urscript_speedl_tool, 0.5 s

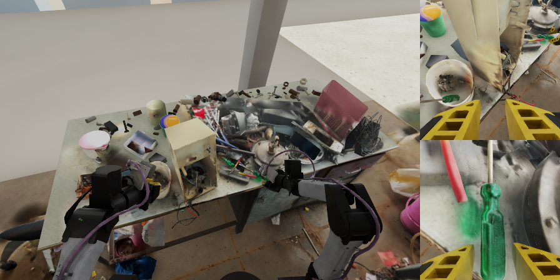R 293 836 508, -38 72 58, 49 -38 79, 36. L -174 583 327, 41 58 70, 88 -7 -46, 24. Camera 856, 2 74 67, 100 -2 0

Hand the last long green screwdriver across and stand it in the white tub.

speedl(in_tool([-0.001, 0.001, 0.001, -0.01, -0.01, 0.00]), a=5) # right
rq_move(229) # right
speedl(in_tool([0.000, 0.000, 0.000, 0.00, 0.00, 0.00]), a=5) # left
rq_move(190) # left
